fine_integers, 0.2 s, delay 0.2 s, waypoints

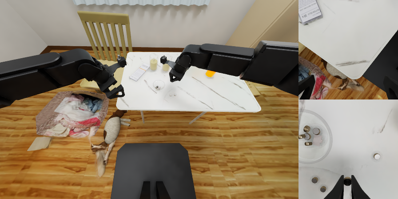R 586 -107 55, 9 17 -98, 86 -50 -1, 10. L 484 171 121, 19 -28 -94, -82 -57 0, 99. Base. Camera 218 24 468, 50 0 -87, 0 -100 0
58562,-10689,5496,-26237,-15097,-2559,982,48350,17114,12088,26100,-13715,4554,9898,0,0,0

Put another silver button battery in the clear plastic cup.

58556,-10465,5841,-26164,-15158,-2661,343,48439,17140,12193,26178,-13708,4672,9938,-1,-1,9
